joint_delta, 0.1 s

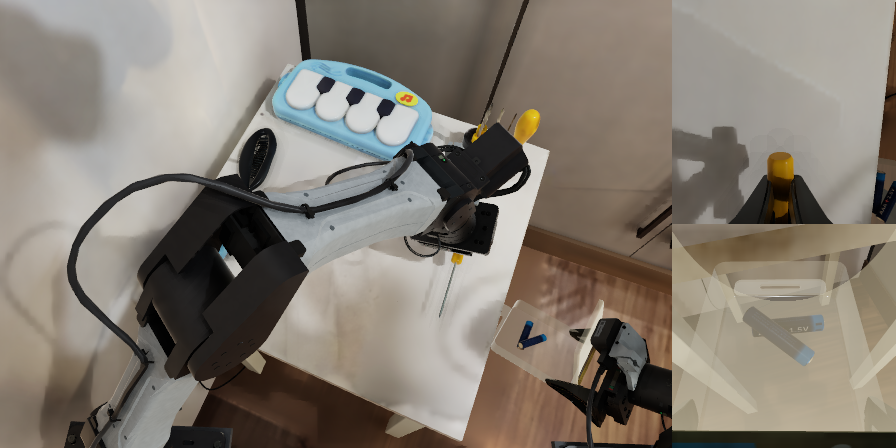R joints -39 104 9 -8 -53 -101, 151 -259 -33, 41 70 -58, 84 -53 -5, 83. L joints -52 127 97 -39 5 -36, 302 -101 46, 16 -34 -93, -31 -91 28, 10. Camera 7 58 709, 43 3 -90, 4 -100 -2

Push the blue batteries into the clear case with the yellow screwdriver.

R479427515356494460493 L520432431510476486490
